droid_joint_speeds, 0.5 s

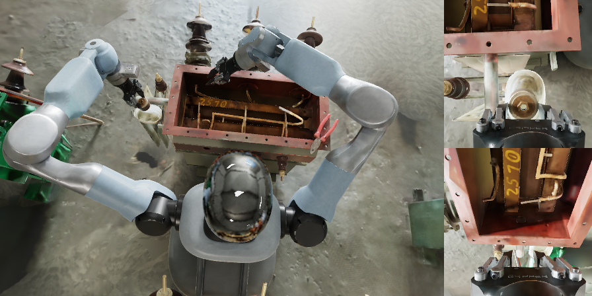R joints -113 -69 87 82 -89 25 47, 508 112 807, 1 64 -77, -100 1 0, 32. L joints 88 37 -45 -89 -44 2 71, 442 385 703, -2 -17 -99, -100 8 0, 48. Camera -42 33 1701, 30 1 -95, 7 -100 2

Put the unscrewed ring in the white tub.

[0.00, 0.00, 0.00, 0.00, 0.00, 0.00, 0.00, 0.69, -0.06, 0.04, 0.15, -0.02, 0.00, -0.05, -0.08, 0.94]
